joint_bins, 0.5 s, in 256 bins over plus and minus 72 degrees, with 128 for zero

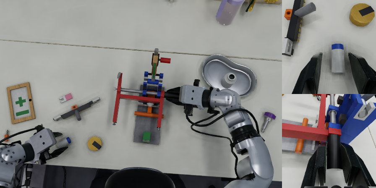R joints -50 -52 44 22 33 -8 58, 325 -69 76, 18 87 -45, 97 -7 24, 18. L joints 26 70 9 -3 -33 -3 -56, 184 240 20, 39 -63 -68, -86 -52 -1, 39. Camera 68 2 925, 29 1 -96, 5 -100 0

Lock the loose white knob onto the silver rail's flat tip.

128 128 128 128 128 128 128 49 126 127 125 127 129 129 130 123
